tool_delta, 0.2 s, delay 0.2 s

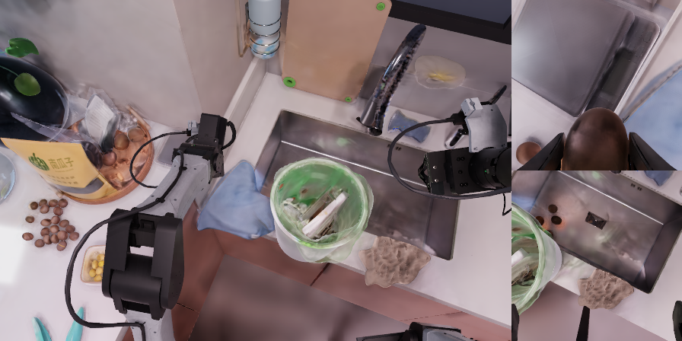R 325 527 265, -4 89 45, 99 -2 12, 98. L -168 779 408, -30 86 42, 95 25 18, 40. Camera 842, -2 89 45, 100 2 0

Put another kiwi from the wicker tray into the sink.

R500500500500500500501 L519563485474522524498
